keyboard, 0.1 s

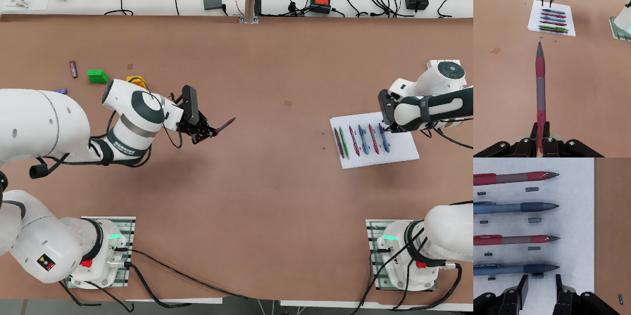R 591 1001 471, 1 100 0, -8 0 100, 37. L -75 870 380, 71 71 -1, 15 -16 -98, 9. Camera 1038, 0 95 32, 100 0 0

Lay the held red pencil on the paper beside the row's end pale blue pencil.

R> a14 r6 w1 e3 z4 L> d9 f1 w3 k3 q2 l2 x9
